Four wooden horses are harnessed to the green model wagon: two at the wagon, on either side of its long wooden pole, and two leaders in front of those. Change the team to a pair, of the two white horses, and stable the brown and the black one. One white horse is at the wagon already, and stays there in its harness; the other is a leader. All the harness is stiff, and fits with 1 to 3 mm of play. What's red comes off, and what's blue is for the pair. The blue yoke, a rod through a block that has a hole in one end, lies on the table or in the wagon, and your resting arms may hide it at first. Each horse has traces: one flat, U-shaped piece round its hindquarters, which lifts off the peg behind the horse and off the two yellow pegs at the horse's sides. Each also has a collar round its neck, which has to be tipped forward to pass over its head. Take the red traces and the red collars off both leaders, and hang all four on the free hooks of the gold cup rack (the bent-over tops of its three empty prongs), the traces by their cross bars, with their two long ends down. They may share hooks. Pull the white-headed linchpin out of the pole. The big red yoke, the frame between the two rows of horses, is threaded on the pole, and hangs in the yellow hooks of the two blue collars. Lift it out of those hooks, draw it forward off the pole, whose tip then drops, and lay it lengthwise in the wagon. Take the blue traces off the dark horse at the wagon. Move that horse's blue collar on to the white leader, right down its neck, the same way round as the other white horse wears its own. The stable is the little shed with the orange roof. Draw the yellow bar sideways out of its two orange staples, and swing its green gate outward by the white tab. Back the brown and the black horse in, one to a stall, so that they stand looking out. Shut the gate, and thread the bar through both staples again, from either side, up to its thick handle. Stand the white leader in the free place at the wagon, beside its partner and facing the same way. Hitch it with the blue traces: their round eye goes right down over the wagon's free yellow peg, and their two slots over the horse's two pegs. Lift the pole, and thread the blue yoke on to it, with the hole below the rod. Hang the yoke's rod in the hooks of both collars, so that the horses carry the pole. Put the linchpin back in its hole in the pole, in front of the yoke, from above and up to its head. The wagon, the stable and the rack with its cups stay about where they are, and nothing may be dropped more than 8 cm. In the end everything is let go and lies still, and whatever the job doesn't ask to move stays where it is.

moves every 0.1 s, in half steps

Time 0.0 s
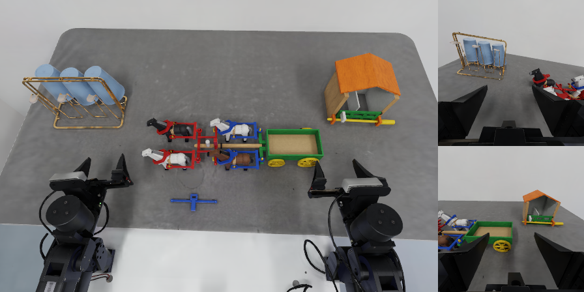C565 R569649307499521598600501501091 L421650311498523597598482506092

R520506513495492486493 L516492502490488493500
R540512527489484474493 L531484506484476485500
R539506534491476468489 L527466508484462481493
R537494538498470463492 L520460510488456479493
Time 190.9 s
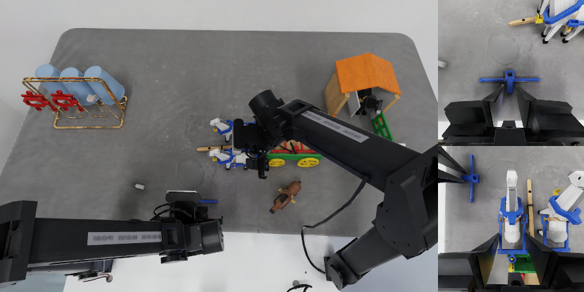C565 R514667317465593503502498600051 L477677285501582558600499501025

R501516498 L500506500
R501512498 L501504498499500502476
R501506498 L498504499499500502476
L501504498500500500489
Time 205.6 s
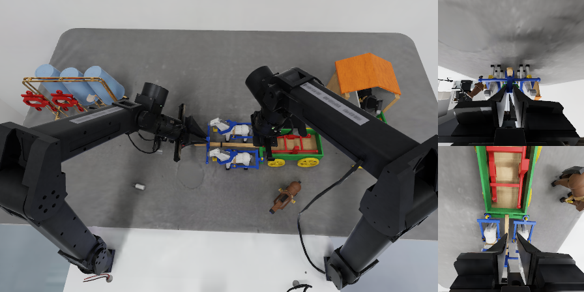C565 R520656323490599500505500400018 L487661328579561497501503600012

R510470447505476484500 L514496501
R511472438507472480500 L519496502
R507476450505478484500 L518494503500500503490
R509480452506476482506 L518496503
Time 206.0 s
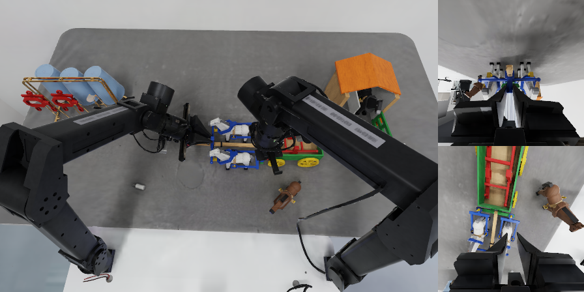C565 R522651312500600503520503402019 L490660328578562497501503600012

R513484440508472479506 L518502503
R508484453506478485500 L512502504
R509488454506478482500 L506502505501498498490
R513490442508474479500 L502506504502498494490
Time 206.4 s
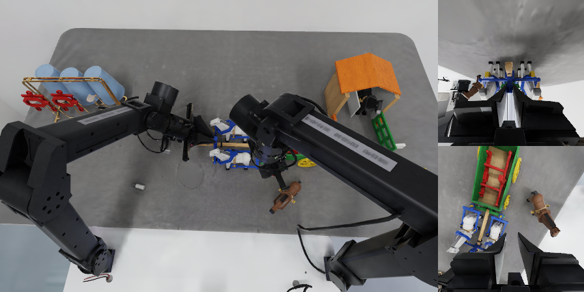C565 R524648302511599508535504406023 L492660328578562498501503600012

R509490452505480484500 L500506503
R509494454508480483500 L499506504501500496490
R512498444510474477500 L498506506500500493490
R508496456506480485500 L498506503
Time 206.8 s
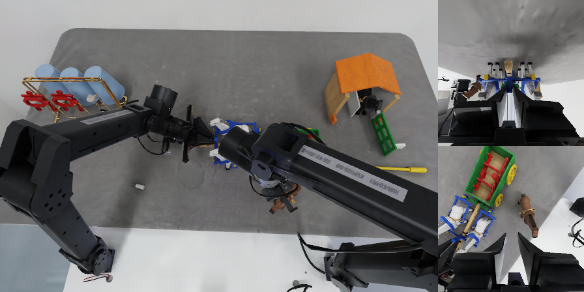C565 R525647292520597515550503414023 L492662328581559497501503600012

R510500460505484486505 L498504503501500496490
R510504457506482485505 L499504504502500494490
R508504453506480485500 L498506503502498494490
R508502476506490489500 L498502503
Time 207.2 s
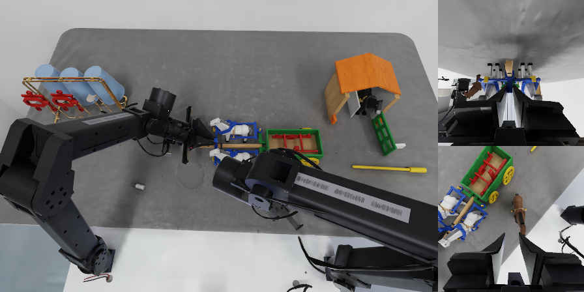C565 R526648284526594521560501420027 L492663328583556498501502600012

R506504482504492491500
R506506479504492491500 L498500503
R505506476503490492500
R506504482502492494500 L498500503
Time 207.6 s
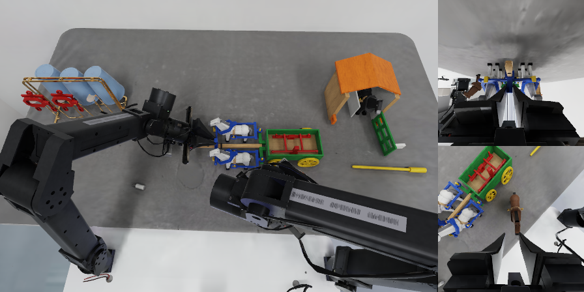C565 R527649280529592524565500424027 L492663328583556498501502600012

R505504486502494494500
R504504485502494494500
R504504485504494495500
R505504486504494495500
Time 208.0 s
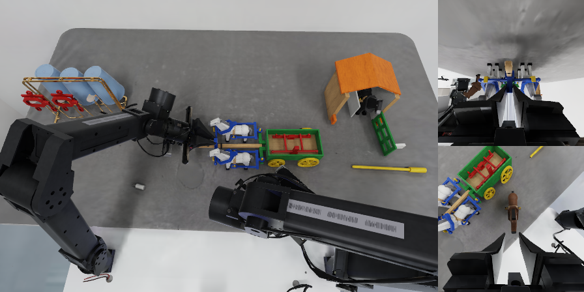C565 R527650277531591527568499427027 L492663328583556498501502600012

R504502491504496495500
R504500495
hold
hold
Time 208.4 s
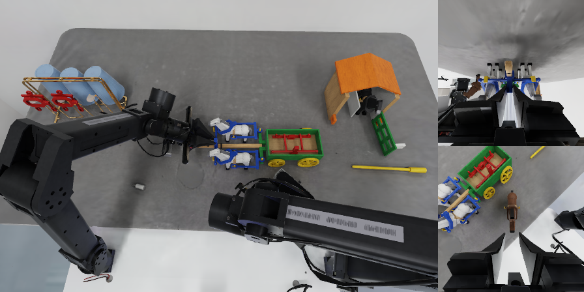C565 R528650276532591528569499427027 L492663328583556498501502600012

hold
R508514506 L499500502500500500514
R512530511 L500500500500500500510
R509536514 L500500500500500500507
R505534514 L502498497
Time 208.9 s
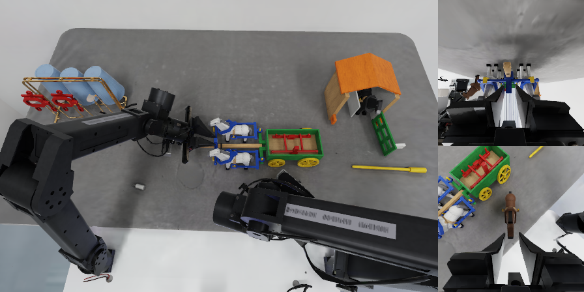C565 R530656278533590528568497427027 L492663329582557499500502600021

R502524511 L490490497
R500514507 L474480498
R498506506 L462476494499502502500
R498504503 L462476491499504504500
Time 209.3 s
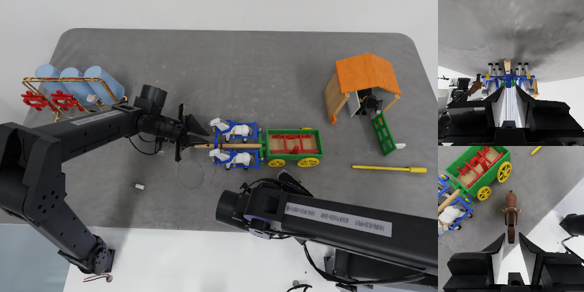C565 R531658279533590528568498427027 L486660329582558500499502600021

R498502503 L463490482502506521500
L465504474504506535500
L466516469505504544500
L467518468504504545500
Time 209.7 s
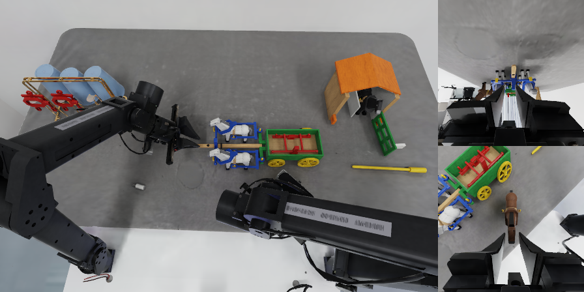C565 R531659279533590528568498427027 L480660325568573499501500600021

R499500502500498500473 L464518471505504544500
R499500502500498500473 L463518472505504544500
R500500500500500500487 L463516472505504546500
R500500500500500500489 L464516471505504546500
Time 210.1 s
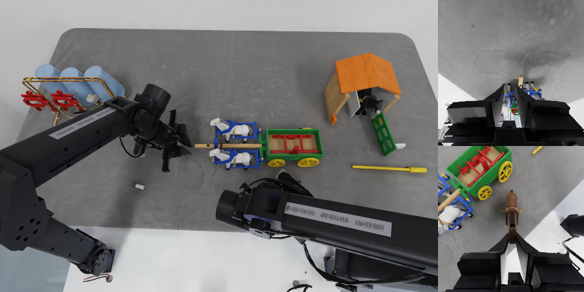C565 R531659279532590528569498427013 L474662320546589501505497600021

R500500500500500500489 L463514472505504546500
R500500500500500500489 L462516474505504546500
L462514474505502546500
L460512473505502546500
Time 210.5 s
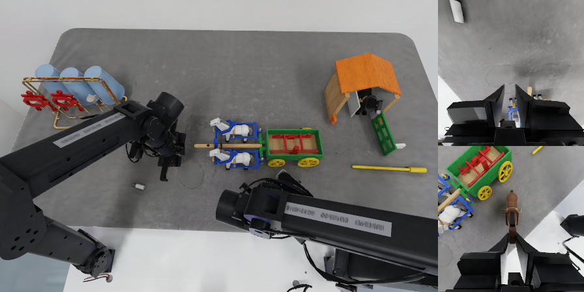C565 R531659279532590528569498427013 L468665315519598503509495599021

L459512474505502546500
L459512474505502546500
L459512474505502546500
L458512473505502546500
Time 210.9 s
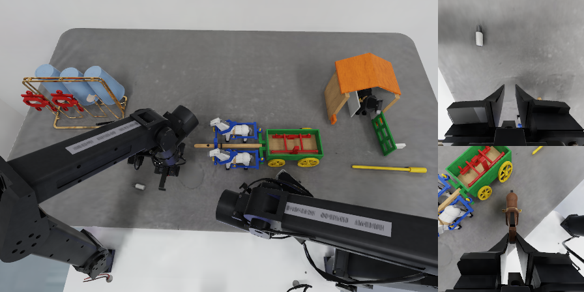C565 R531659279532590528569498427013 L462667310492599507513494599021

L458510473504502548505
L456512472504502548505
L454510471506500549500
L456508472506502549500
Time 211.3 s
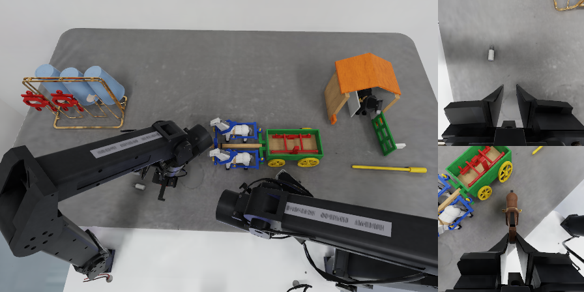C565 R531659279532590528569498427013 L456669306465593511517494598025

L454508471506502549500
L454508471506502549500
L458504473505502546500
L462502477504502541500
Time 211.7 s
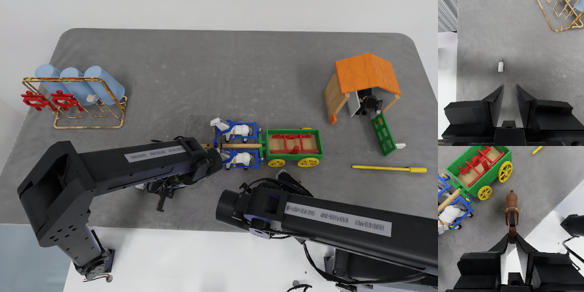C565 R531659279532590528569498427013 L450672301441580515520496598025

L469498482503502532500
L477496488502502521500
L478496489501502518500
L478496489502502521500
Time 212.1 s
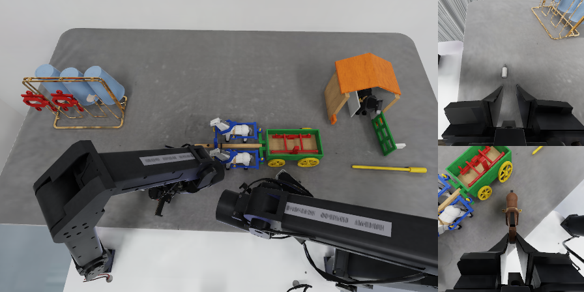C565 R531659279532590528569498427013 L448672299433572517520496598025

L478498486499502524500
L478496486499502524500
L478496486500502523500
L481494488501502518500
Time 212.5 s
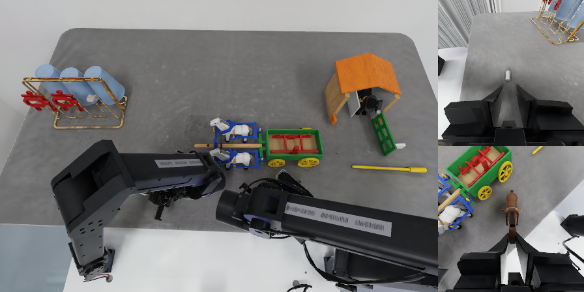C565 R531659279532590528569498427013 L445673298426564518521496598025

L486492492499502512500
L489492494498502509500
L491492496497502508500
L491492496497502508500
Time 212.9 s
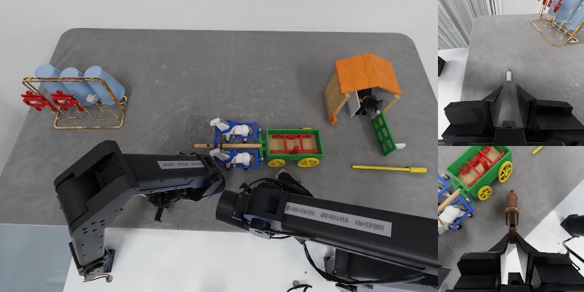C565 R531659279532590528569498427013 L445673297425563519521496598025

L491492496497502508500
L492494497498502506500
L496496499
hold
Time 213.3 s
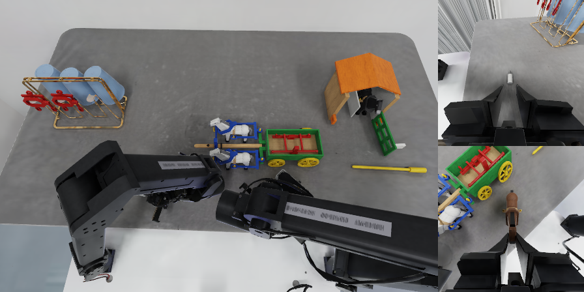C565 R531659279532590528569498427013 L444672297423561519522498597025

hold
hold
hold
R500480500 L486510505
R502460501 L474522508500502500500
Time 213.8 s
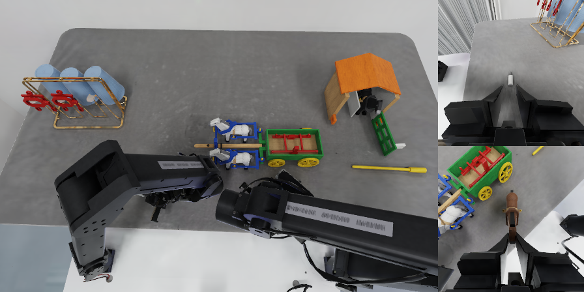C565 R530657279532590528569498427013 L442673297422560519522499597025

R508462499497498500490 L470526513
R516476499496498499490 L475526514
R542484501486492502490 L484518511
R562484507479486504490 L494510508
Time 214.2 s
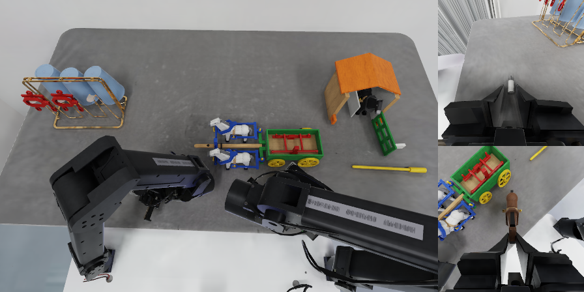C565 R536652280529592525570497429013 L437677298423560519523499597025

R568486506476482505490 L498506506
R566492509478478506490 L498504503
R565494517483474510490 L498504503
R566492522484472511490 L499502504
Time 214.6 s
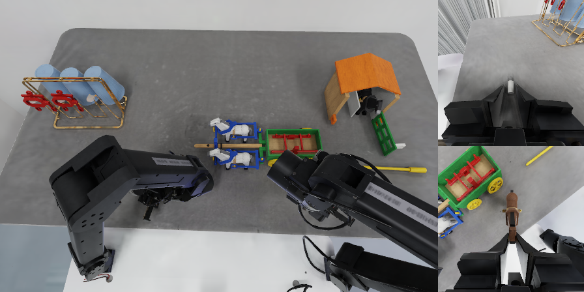C565 R550650282523596515577491437013 L437678298423560519523499597025

R537496518491478508490 L499502504
R533498522496478509490
R545498534499476512490
R559496542500472513490
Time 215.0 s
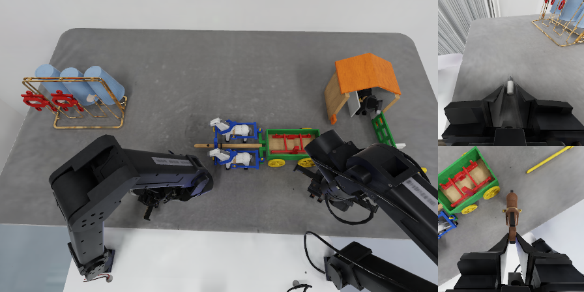C565 R560649286516598512583493445013 L437678299423561519523499597025

R534498531502476511490
R531498536506474509490
R541498546510474510490
R554498555513472510490
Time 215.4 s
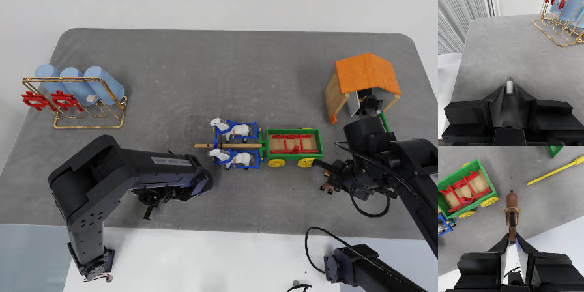C565 R570650292509599514590498456013 L437678299423561519523498597025

R532496544511476508490
R530496547515476504490 L500500500500500500475
R538496559519474504490 L500500500500500500475
R551496568523474502490 L500500500500500500488
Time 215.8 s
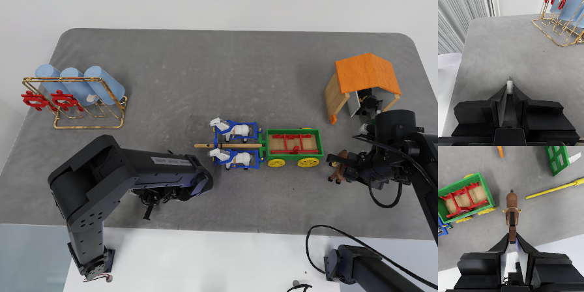C565 R578651298505598519594502467013 L437678299423561519523498597011

R532494554519478502490 L500500500500500500490
R530494557521478498490 L500500500500500500490
R535496566522476497490 L500500500500500500490
R543496575525476494490
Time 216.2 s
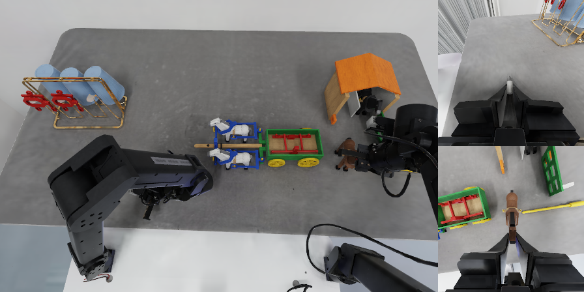C565 R586653307504596527598502479013 L437678299423561519523498597011

R530492563522482497490
R524490555521484496490
R520492553518486496490
R519492552518488496490
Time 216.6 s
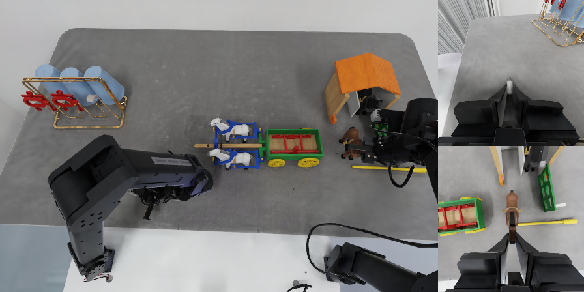C565 R591654313504594533599500487013 L437678299423561519523498597011

R515492546518488496490
R512490541517490498490
R510490537516492499490
R508490533513492500490
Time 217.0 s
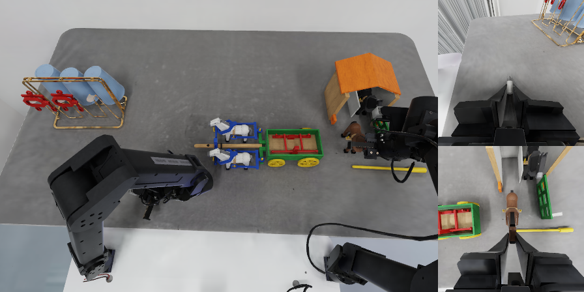C565 R594654317505593537600498491013 L437678299423561519523498597011

R508488533513492500490
R508488533513494500490
R506488535514494498490
R503488530513494500490
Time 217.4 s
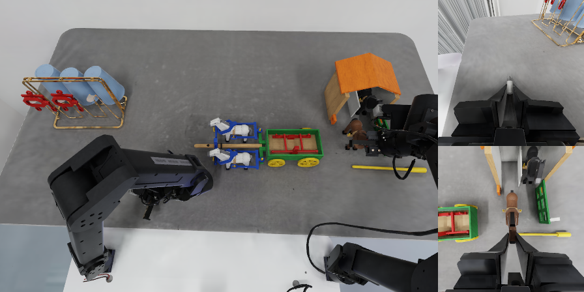C565 R596655320506592539600497493013 L437678299423561519523498597011

R501488526512496501490
R499488522510496503490
R497488520510496503490
R497486520512498501490
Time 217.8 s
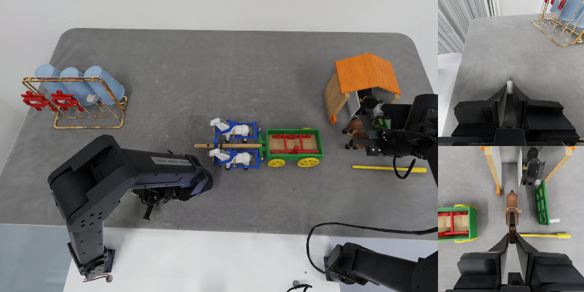C565 R596655320505592540600497494013 L437678299423561519523498597011

R497486520512498501490
R498490516507498500490
R498494509
R499498504
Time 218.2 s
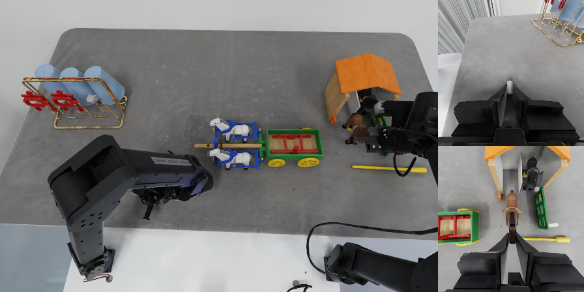C565 R596653322505590543600497495013 L437678299423561519523498597011

hold
hold
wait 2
R502500521 L500484500
R503500542502500501490 L500468500
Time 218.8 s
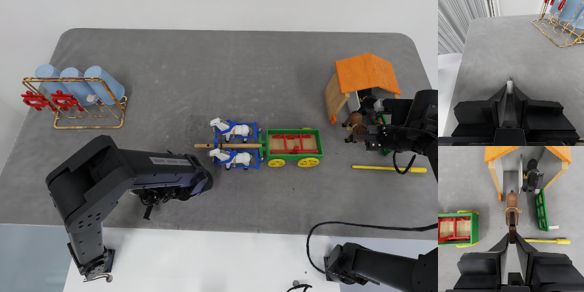C565 R596653325504590543600498495013 L437677299424561520523498597011

R505498556 L516454509496498485490
R504496561 L532448517494496471490
R504498561 L543456522492496461490
R505500559 L546466519488496459490
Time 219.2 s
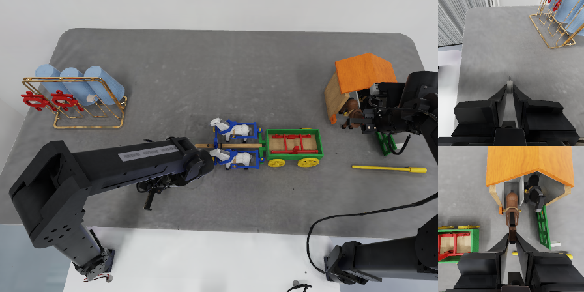C565 R596653337503590544600499496013 L443667303436575517520495598011

R507500558 L547472520490496457490
R507498558 L550476523491498456490
R506500549 L552480524491498456490
R504502538 L555480526491498456490
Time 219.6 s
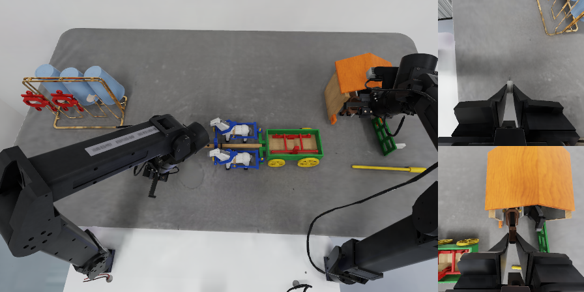C565 R597653348503589545600498496013 L451663308458590511515495599011

R502504531 L558482526492498454490
R501504528 L558484526493496452490
R502504517 L558484529493496452490
R502506507 L560484530495498454490
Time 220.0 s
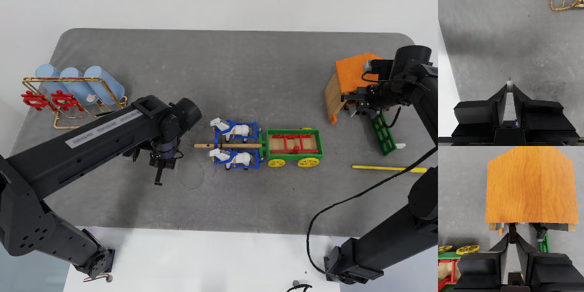C565 R596653353503589545600498496013 L460660313485599505510496599011

R504512501 L560486530495498454490
R503520500 L560488530496498452490
R506522499 L560490533496496452490
R506524499 L562490534496496452490
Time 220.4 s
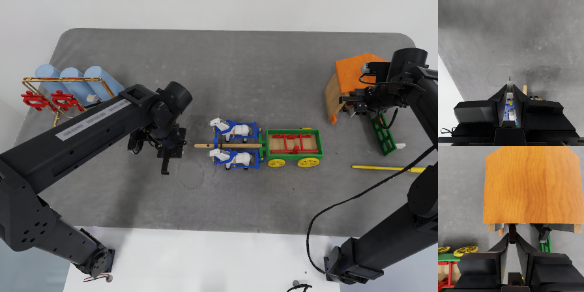C565 R596656353503590544600498496013 L469658318513599502505498600011

R506518499 L562492534496498452490
R504516501 L562494534496498452490
R506510499 L559496535498498453490
R504506498 L551498528498498459490
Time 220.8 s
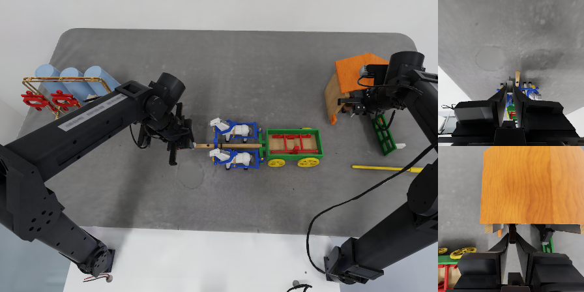C565 R596658353503590544600498496013 L478658323539592499502500600011

R504504498 L544498525498498466490
R504504498 L531496516498498479490
R504504498 L525498514500498483490
R504504498 L523500512500498483490
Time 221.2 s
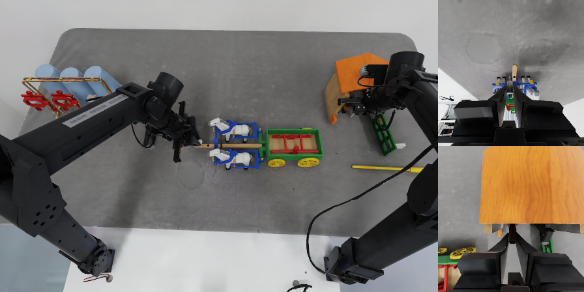C565 R596658353504590544600498495013 L482659325549587499501501600011

R504504498 L524502515499498482490
R501504498 L524500515499498482490
L524500515500498483490
L524498515500500483490
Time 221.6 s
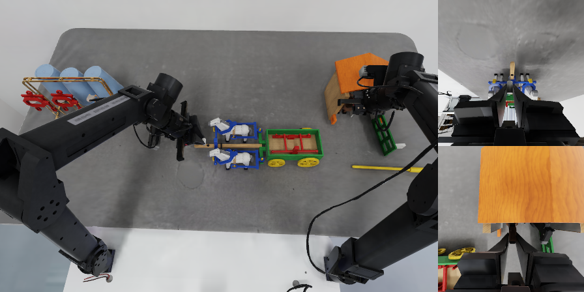C565 R597658353504590544600498495013 L484660327556583498500502600011

L520498513499500484490
L514498508500500490490
L511496506500500493490
L509496504502500494490
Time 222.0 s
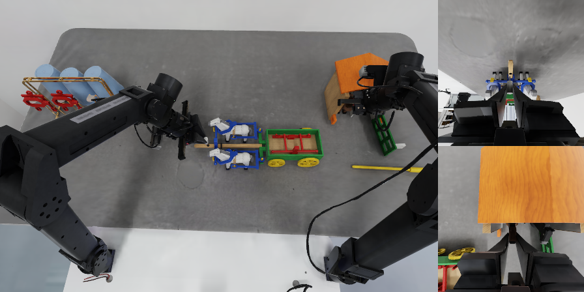C565 R597658353504590544600498495013 L486660328559581498499503600011

L509496504
L508496506
L506496505
L505498504
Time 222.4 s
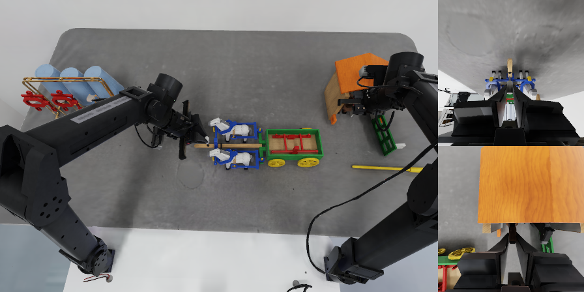C565 R597658353504590544600498495013 L486660328561579498499502600011

L503498502
hold
hold
R500500500500500500514 L502502501
R500500500500500500514 L503506500
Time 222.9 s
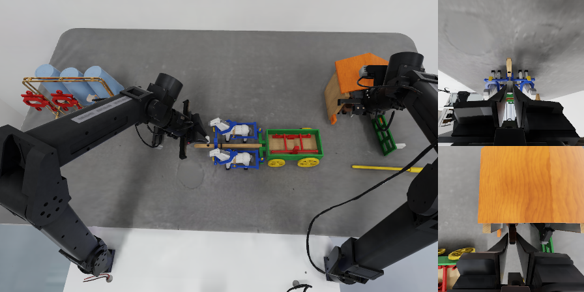C565 R597658353504590544600498495019 L487660328561579499499502600011

R500500500500500500511 L501508498
L500510497
R500484490 L501514496
R499468482 L501514496
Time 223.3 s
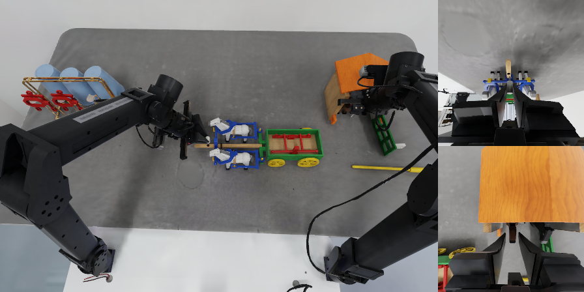C565 R596657353504590544600498495025 L487661329561579499499502600011

R502454477 L500514497
R505450476500496500500 L501512498
R520446477499484502494 L501514496
R531440478500472503494 L501514496
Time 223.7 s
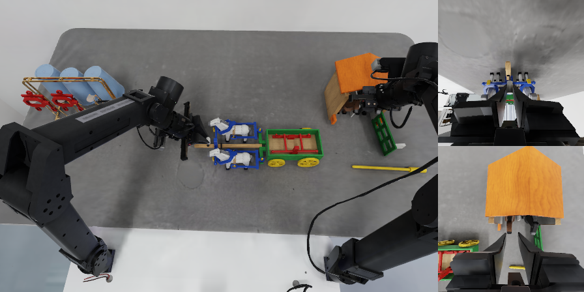C565 R600647349502589545600498499022 L487663329562579499499501600011

R530446480502470501500 L500516497
R531464478500464500494 L498514496
R538474476499456502494 L496512495
R548492473502454501492 L496512495
